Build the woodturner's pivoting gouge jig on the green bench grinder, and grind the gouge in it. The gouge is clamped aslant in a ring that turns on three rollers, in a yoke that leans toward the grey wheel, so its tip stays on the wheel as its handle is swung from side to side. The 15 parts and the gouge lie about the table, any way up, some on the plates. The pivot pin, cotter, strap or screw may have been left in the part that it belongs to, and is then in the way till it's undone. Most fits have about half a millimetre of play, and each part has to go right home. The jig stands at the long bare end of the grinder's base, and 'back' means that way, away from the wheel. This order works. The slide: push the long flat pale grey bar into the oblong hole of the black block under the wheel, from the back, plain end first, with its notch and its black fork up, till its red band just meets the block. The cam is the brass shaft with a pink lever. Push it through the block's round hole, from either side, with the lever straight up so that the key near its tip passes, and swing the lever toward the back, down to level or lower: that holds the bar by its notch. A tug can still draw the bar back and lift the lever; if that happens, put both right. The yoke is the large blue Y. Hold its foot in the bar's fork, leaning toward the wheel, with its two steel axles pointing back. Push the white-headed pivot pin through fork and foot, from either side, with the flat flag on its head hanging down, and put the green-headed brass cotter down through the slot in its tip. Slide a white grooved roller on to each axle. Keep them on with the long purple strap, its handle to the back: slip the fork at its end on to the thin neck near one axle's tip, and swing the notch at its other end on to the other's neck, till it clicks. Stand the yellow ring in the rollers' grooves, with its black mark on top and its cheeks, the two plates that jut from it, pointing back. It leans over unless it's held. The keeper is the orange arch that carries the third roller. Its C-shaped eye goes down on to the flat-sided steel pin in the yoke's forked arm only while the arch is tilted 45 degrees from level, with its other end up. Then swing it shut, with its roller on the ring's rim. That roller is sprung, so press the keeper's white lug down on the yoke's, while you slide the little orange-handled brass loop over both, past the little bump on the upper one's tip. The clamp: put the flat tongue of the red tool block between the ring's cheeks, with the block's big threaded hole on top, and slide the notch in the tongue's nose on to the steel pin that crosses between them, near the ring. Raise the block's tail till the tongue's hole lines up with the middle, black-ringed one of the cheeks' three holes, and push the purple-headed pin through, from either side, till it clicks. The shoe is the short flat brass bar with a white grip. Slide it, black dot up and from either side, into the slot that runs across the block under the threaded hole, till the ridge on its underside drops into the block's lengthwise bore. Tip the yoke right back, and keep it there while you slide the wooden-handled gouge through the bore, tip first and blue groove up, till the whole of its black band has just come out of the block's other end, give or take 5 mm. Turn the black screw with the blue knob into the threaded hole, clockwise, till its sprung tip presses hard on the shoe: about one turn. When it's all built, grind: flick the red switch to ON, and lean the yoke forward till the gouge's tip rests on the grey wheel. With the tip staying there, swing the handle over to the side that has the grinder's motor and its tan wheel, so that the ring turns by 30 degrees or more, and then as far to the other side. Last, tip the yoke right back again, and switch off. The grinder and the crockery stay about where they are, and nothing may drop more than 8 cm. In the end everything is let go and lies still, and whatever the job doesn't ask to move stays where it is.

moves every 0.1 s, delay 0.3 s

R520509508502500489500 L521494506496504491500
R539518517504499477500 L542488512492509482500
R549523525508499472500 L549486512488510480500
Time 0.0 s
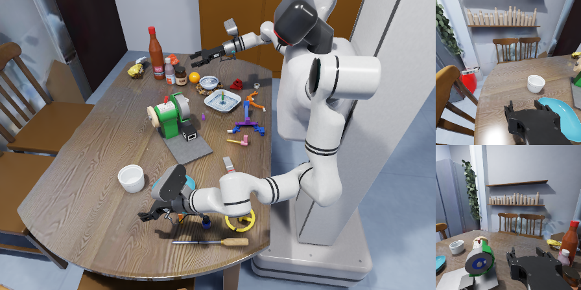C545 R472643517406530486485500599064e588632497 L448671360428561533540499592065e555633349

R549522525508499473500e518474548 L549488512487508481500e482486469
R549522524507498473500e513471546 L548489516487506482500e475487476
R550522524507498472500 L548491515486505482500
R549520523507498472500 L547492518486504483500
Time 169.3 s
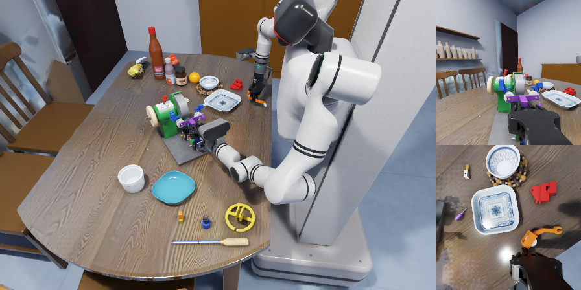C545 R541693516492599490572512568009e583577544 L474672449447518583584502553025e542629344

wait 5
R485491492492509507492 L506496493
R470481485485519514492 L511491487501501501500
R465475487482524516492 L511485488501502504500
R467473488480524515492 L509477494502504506500
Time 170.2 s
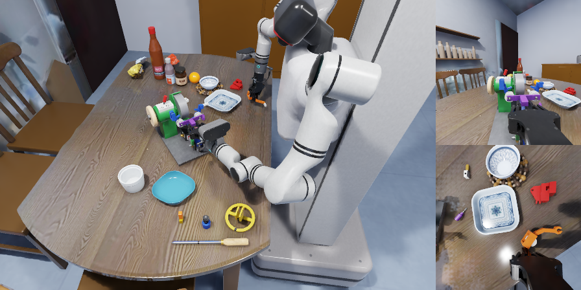C545 R537690513484597484576523561009e587576543 L475670448448517584585502553025e543628342

R465469492479525514492 L508464506504507509506
R465467494478526513492 L506458513505508511506
R466465494476526513492 L506451522507510514505
R468464496475525513492 L506451525508510516500
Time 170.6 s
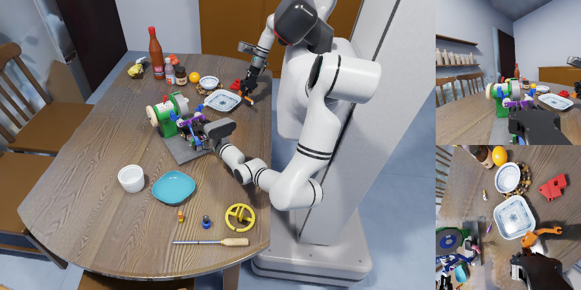C545 R523680509459586469581550530009e596575540 L479661447451510587587507548027e542626338

R469462499475524512492 L507454528510511519500
R469460501474523512492 L508457530511511520500e466498527
R470458504473521513492 L508464529511510518500e467497533
R471458506472521513492 L507470527511509516500
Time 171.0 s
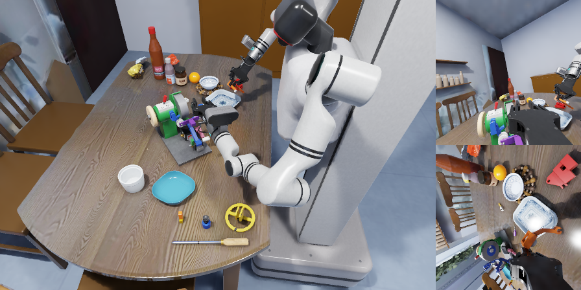C545 R509664508433564463573566483009e609584532 L481642457464490593590522537031e534625341

R473457508471520513492 L506481520508506512500
R476457508471518513492 L506486515506504508500
R479457509470516514492 L503494507503502504500
R482457509469514515492 L501497503e491495504
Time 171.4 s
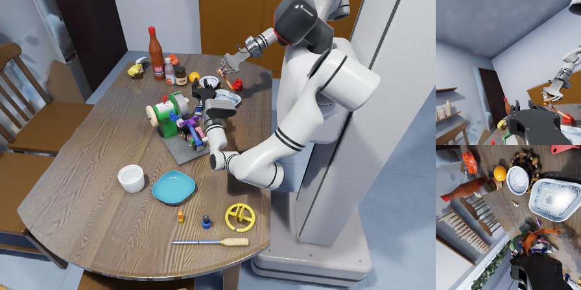C545 R497647510413536466549562439009e615596523 L484631466480471593587538531031e524624352

R486458509468511515492 Le492494500
R489459507468509516492 L497499499
R492461500468506517492 L498500499
R494464493468502518492
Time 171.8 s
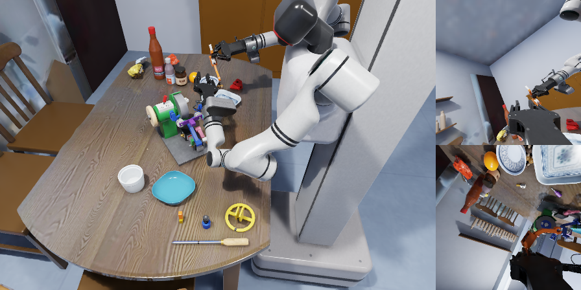C545 R490627514403501477522531408009e614609512 L485629469483467593587540530031e522623357

R494472479470497517492
R493478468472493516492
R493489456477489513492
R492496450482487510492
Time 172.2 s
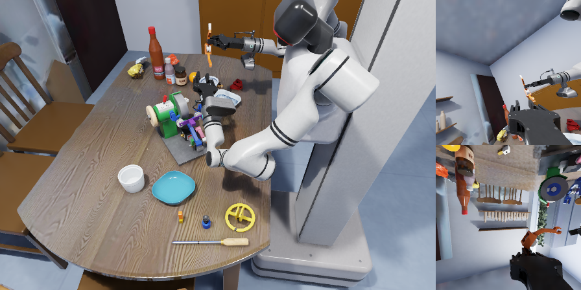C545 R487615509406470483519493402009e609620503 L485629468483468593587540530031e521623357

R492502452488488507492
R493505457492489505492
R495505470495492503492e486506503
R496502479497495502492e491502506
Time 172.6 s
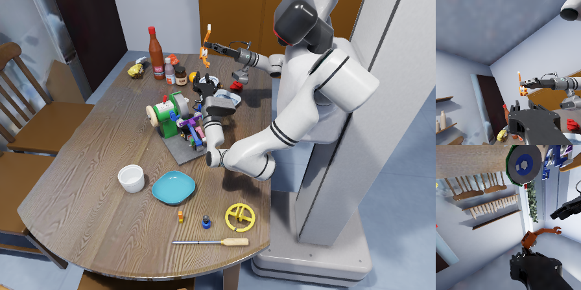C545 R485614492413455478535476410009e602626498 L485629468482468593587540530031e521623357

R498501492
R499500497
hold
hold
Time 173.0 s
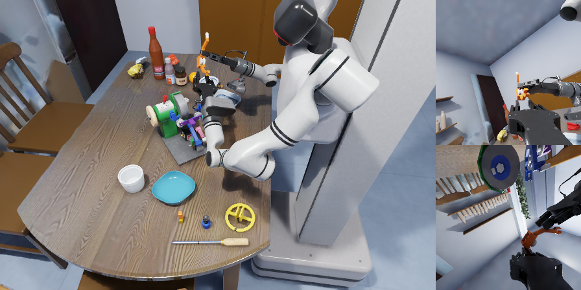C545 R484616483416452473543473414009e597629497 L485629468482468593586540530031e521623357

hold
L500499503
L499498505
L499497506
L499497506
L499496507
L499496507
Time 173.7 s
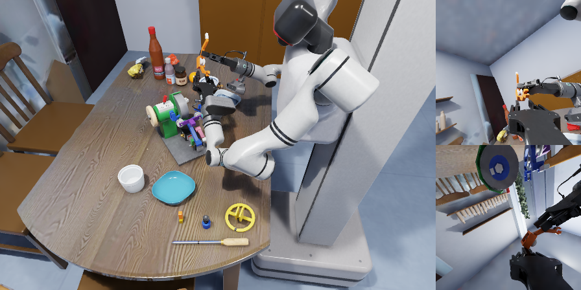C545 R484616483416452473543473414009e597629498 L484629470483468593586540530031e521623358

L499496507
L499497507
L499498507
L499498507
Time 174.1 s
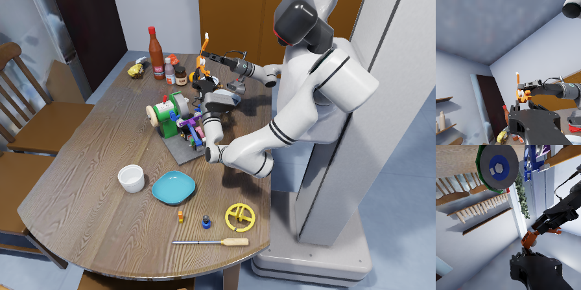C545 R483616483416452473543473414009e597629498 L484628472483468593586540530031e520623359

L499497507
L498497506
L499498505
L499498505
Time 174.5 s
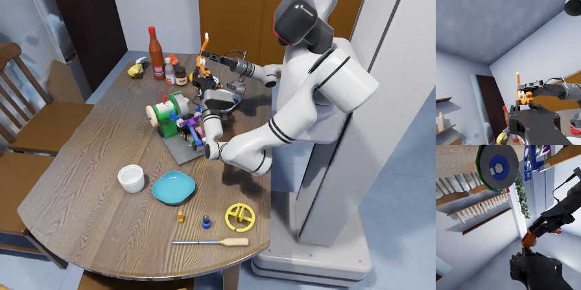C545 R483616483416452473543473414009e597629498 L484627474483468593586540530031e519623361

L499499503e495497502
Le496497501
hold
hold
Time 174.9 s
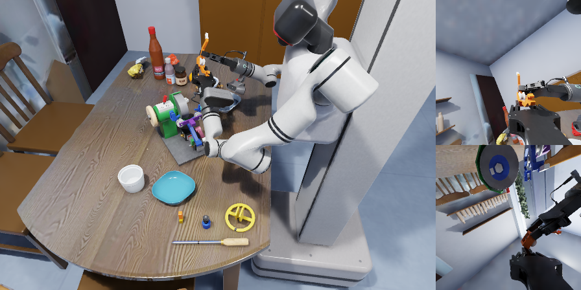C545 R483616483416452473543473414009e597629498 L483626476482468593586540530031e519622362

hold
L500499500500500499469
L500500500500500499469
L501501500500500500478
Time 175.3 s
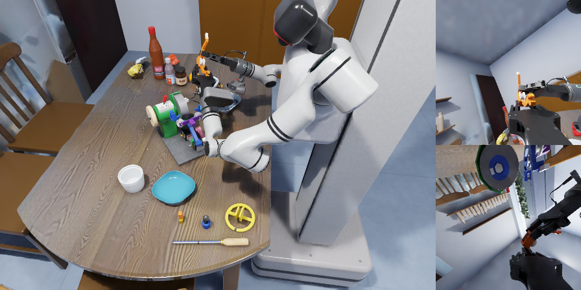C545 R483616483416452473543473414009e597629498 L483626476482468593586540530031e518622362

L501501500500500500478
L501500500500500500478
hold
hold
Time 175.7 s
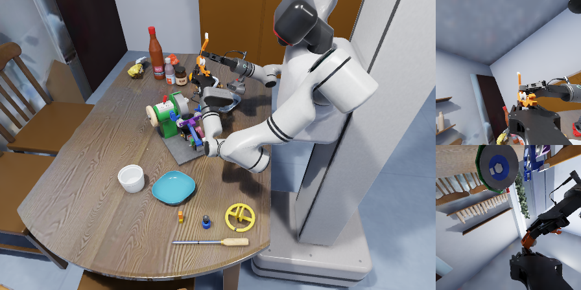C545 R483616483417452473543473414009e597629498 L483626476482468593587540531024e518622362

hold
hold
R500500501500500500514
R500500501500500500509
R500500500500500499507
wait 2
R501502500
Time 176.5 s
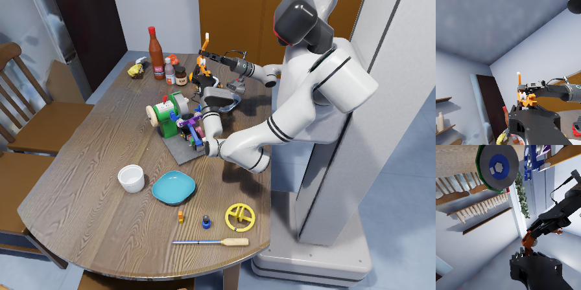C545 R483615483416452474543472414018e597629498 L483626476482468593587540530024e518622362

R501502500
hold
hold
hold
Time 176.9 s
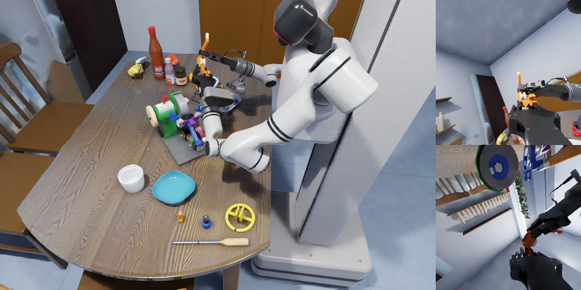C545 R483616483416452473543472414018e598628498 L483626476482468593587540530024e518622362

R508506501502499500500
R516511503503498500500
R516512499508496501500
R513511494513493501500
R507505495509495501500
R502501499503498501500
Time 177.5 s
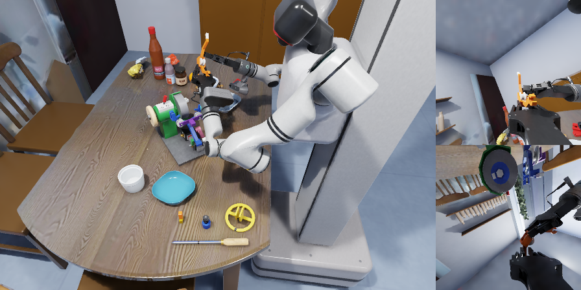C545 R489620483418454466547479414018e598627500 L483626476482468593587540530024e518622362

hold
hold
hold
hold
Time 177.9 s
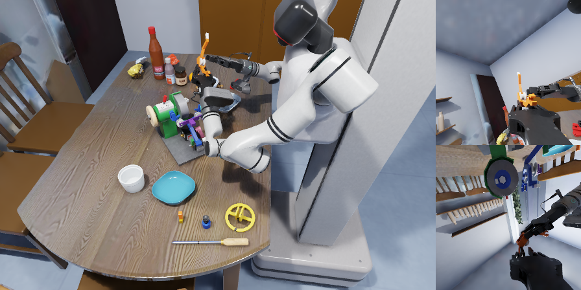C545 R490621482419456461550484415018e598626504 L483626476482468593587540530024e518622362

L502504491
L504507481499501501490
L506510472497501504490
L508510468496500506490
R502503492510494501514 L511513463495500508490
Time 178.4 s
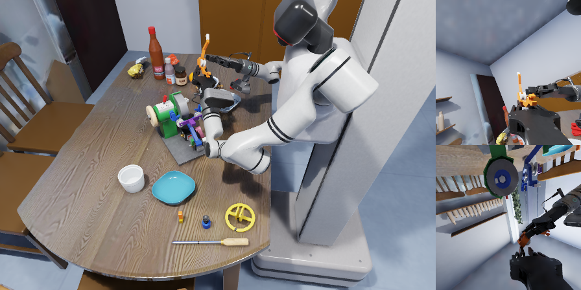C545 R490621482419455461550484415018e597626504 L484628473483468593587540530024e519622359

R504507484520488503514 L512515460494501510490
R505509481525484505510 L513516457493502512490
R505510479525483505500 L514515456492502513490
R505509479525482507500 L512513462493502512490
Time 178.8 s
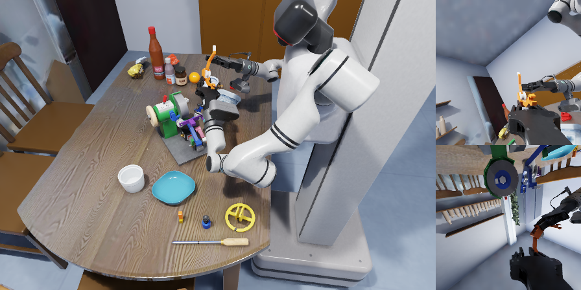C545 R491622479424460449557496418030e594625509 L489633459487473595582551526024e520619348

R505510479525481508500 L510511468495501510490
R504509479523480509500 L507508478497501507490
R505509479522480510500 L505506485497501504490
R505509479521479510500 L502502493
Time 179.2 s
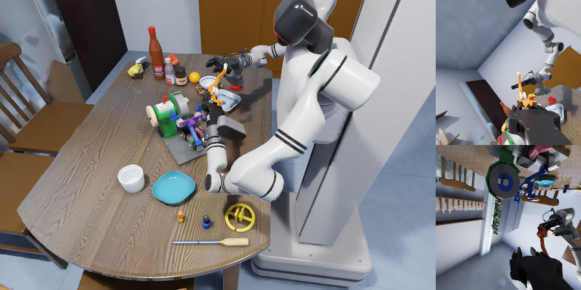C545 R493626470443476421574528438032e583619522 L494638444493480598572566519024e522615337

R505510480520479511500 L501501497
R505509480519478512500
R505509480518477511500
R504507483514479510500 Le495497501
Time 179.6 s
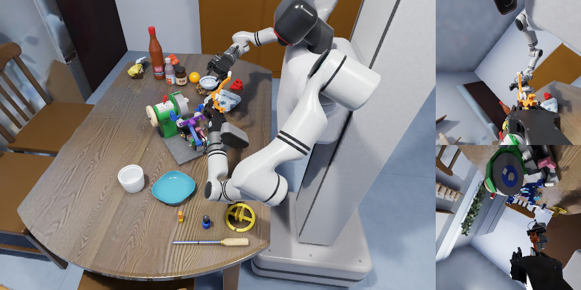C545 R495630461475499403580556478032e563611529 L495639440495482598570569516024e522614334

R503507485512481509500 Le495497501
R503505489508487506500 L499498500
R502502491505491504500
R502503497503496501500
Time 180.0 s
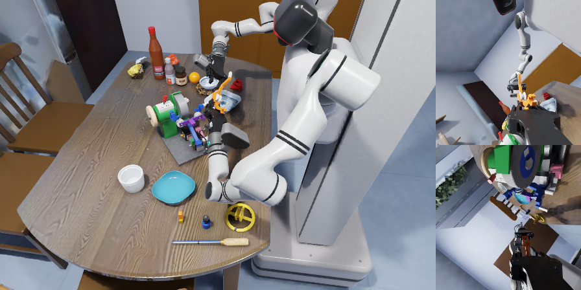C545 R497633455499515401574567509032e548606528 L495640440495482598570569516024e522614334

R501501498
hold
R500502501
R500502501
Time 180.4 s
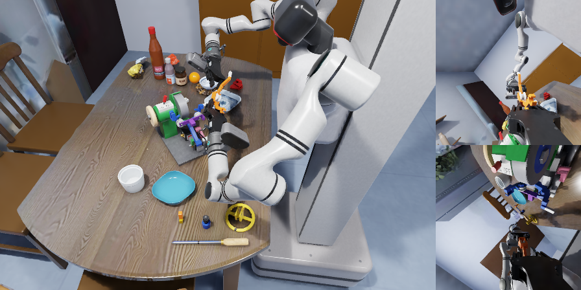C545 R497633453506519402570569518032e542603526 L495639440495482598570569516024e522613334

hold
hold
hold
hold
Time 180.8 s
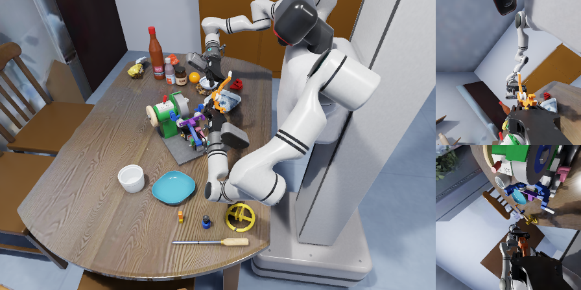C545 R497634453506519402570569518032e542603526 L495639440495482598570569516024e522613334

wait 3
R501501497
R501502494
R501502494
R501502494499500500500
R501502493
R501502493
R501501493
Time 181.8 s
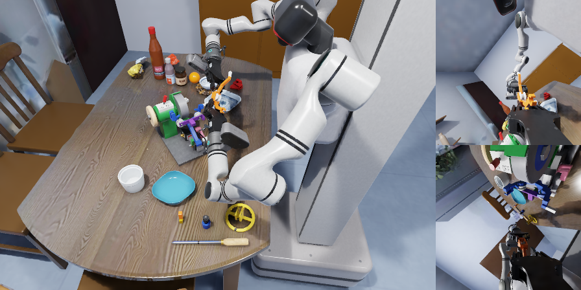C545 R497634451506519402570569518032e542604526 L495639440495482598570569516024e522613334

R500501493
R500501494
R501501493
R501502493
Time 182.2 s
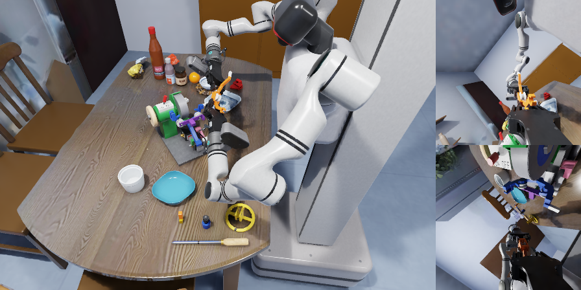C545 R497635448506519402570569517032e543605526 L495639440495482598570569516024e522613334

R501502494
R500501495
R500501495
R500501496
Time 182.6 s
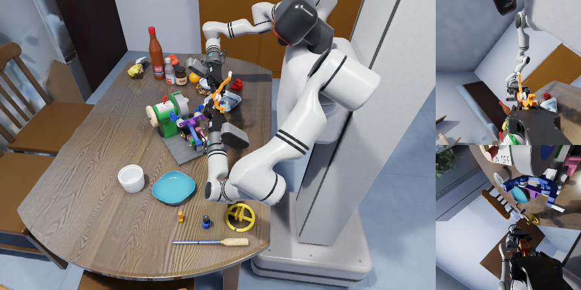C545 R498636446506519402570569517032e543606525 L495639440495482598570569516024e522613334

R501500498
hold
hold
hold
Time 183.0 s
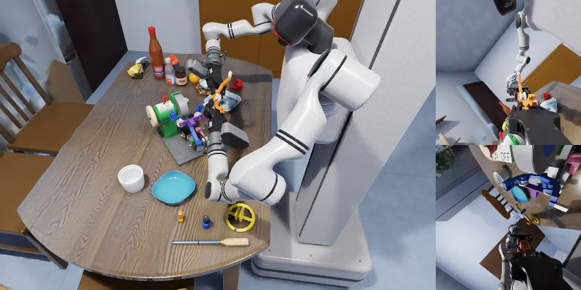C545 R498636445506519402570569517032e543606525 L495639440495482598570569516024e522613334

R500500500499500499469
R500500500499500499469
R500500500500500500478
R500500500500500500478
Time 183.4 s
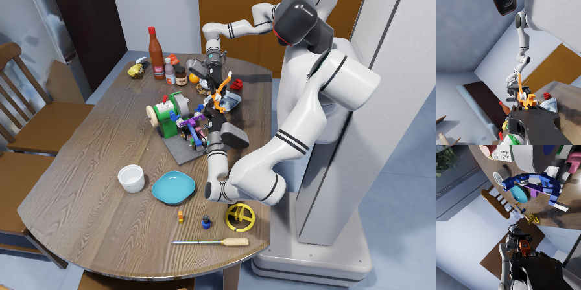C545 R498636445505518402571569517024e543606525 L495639440495482598570569516024e522613334

R500500500500500500478
hold
hold
hold
